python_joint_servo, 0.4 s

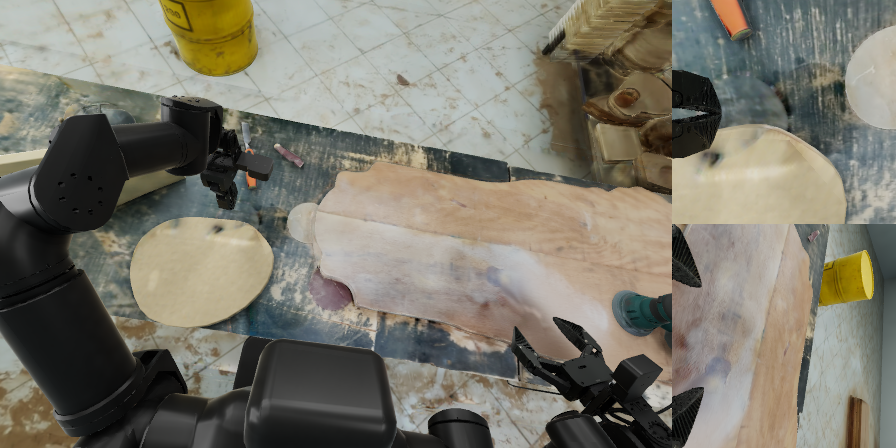R joints 22 -23 -71 -151 4 75 95, 268 -449 192, 77 30 -56, 36 -93 -1, 95. L joints 44 156 14 -93 64 10 -56, 451 282 54, -19 -2 -98, -98 8 19, 0. Camera 141 25 869, 36 -4 -93, 15 -98 10
right.servo_j([0.381, -0.406, -1.244, -2.631, 0.077, 1.305, 1.666])
right.gripper.move(0.095)
left.servo_j([0.771, 2.716, 0.247, -1.616, 1.114, 0.176, -0.972])
left.gripper.move(0.000)

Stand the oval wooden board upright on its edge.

left.servo_j([0.785, 2.724, 0.255, -1.612, 1.123, 0.183, -0.964])
